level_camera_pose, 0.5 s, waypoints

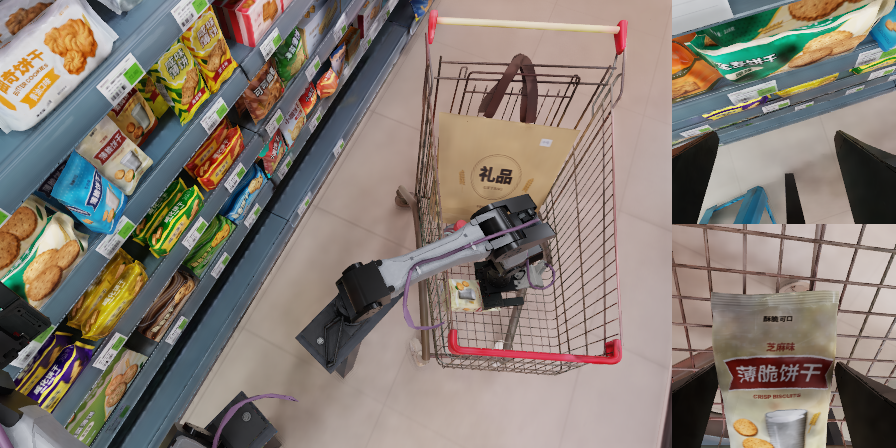R 427 1178 350, 27 96 -10, 3 -12 -99, 86. L -440 563 115, -57 59 57, 70 -1 71, 87. Camera 744, 1 90 43, 100 -1 0
R607794338527596490503488401086 L390641279443559557570499571087

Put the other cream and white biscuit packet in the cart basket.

R605742339545589511535494407087
